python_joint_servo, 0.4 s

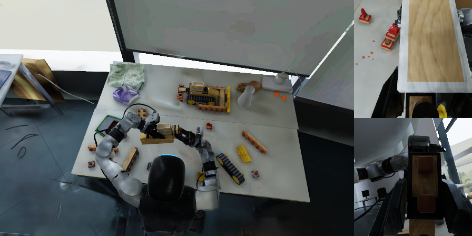R joints -34 -15 10 19 55 7 74, 309 -7 192, 15 81 56, 97 0 -25, 31. L joints -87 66 -74 14 -73 26 -70, 303 54 172, -11 -85 -51, -97 -3 26, 31. Camera -153 -39 1107, 51 3 -86, 7 -100 0
right.servo_j([-0.590, -0.260, 0.166, 0.340, 0.963, 0.121, 1.291])
right.gripper.move(0.031)
left.servo_j([-1.525, 1.144, -1.285, 0.253, -1.274, 0.457, -1.224])
left.gripper.move(0.031)

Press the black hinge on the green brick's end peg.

right.servo_j([-0.593, -0.239, 0.222, 0.338, 0.940, 0.135, 1.280])
right.gripper.move(0.000)
left.servo_j([-1.524, 1.118, -1.257, 0.233, -1.304, 0.443, -1.223])
left.gripper.move(0.000)
